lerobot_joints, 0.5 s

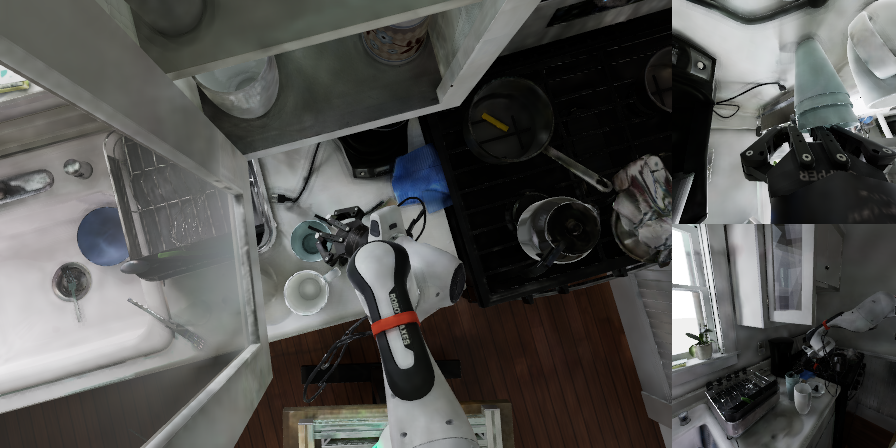R joints -8 -2 9 -136 81 140 -109, 575 113 157, 46 63 -62, -75 65 12, 23. Camera 499 82 1164, 7 -1 -100, -18 -98 -1
{"j1.pos": -8.1, "j2.pos": -1.6, "j3.pos": 9.2, "j4.pos": -136.1, "j5.pos": 80.9, "j6.pos": 140.3, "j7.pos": -109.1, "grip.pos": 26}

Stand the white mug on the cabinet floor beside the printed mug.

{"j1.pos": -8.9, "j2.pos": -5.4, "j3.pos": 8.4, "j4.pos": -137.6, "j5.pos": 78.4, "j6.pos": 138.1, "j7.pos": -106.0, "grip.pos": 25}
